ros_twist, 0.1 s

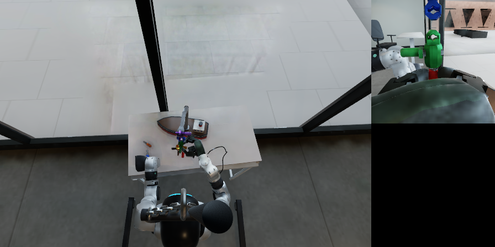R 318 -4 199, 14 99 0, 99 -14 -1, 12, tips -28 77 130, -23 91 128, -57 44 58. L 306 200 31, 55 -13 -83, 15 99 -5, 35, tips 24 55 122, 24 94 126, 50 34 46. Camera 26 -8 1100, 42 -2 -91, -2 -100 1

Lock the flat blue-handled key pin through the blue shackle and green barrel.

right_twist: {linear: {x: 0.000, y: 0.000, z: 0.000}, angular: {x: 0.00, y: 0.00, z: 0.00}}
right_gripper: {position: 0.000}
right_thumb: {thumb_x: 0.000, thumb_y: 0.000, thumb_z: 0.000}
right_index: {index_x: 0.000, index_y: 0.000, index_z: 0.000}
right_middle: {middle_x: 0.000, middle_y: 0.000, middle_z: 0.000}
left_twist: {linear: {x: 0.005, y: -0.001, z: -0.033}, angular: {x: 0.00, y: 0.00, z: 0.00}}
left_gripper: {position: 0.041}
left_thumb: {thumb_x: 0.000, thumb_y: 0.000, thumb_z: 0.000}
left_index: {index_x: 0.000, index_y: 0.000, index_z: 0.000}
left_middle: {middle_x: 0.000, middle_y: 0.000, middle_z: 0.000}
